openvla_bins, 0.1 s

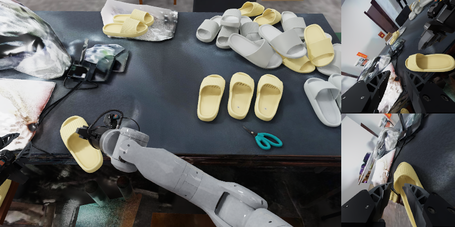R -285 68 769, -71 -12 70, 63 35 70, 30. L -410 76 631, 5 -49 87, 63 69 35, 30. Camera 771, 0 -59 -81

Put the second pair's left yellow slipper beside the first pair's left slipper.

126 129 127 128 127 127 96 127 128 128 128 128 128 97
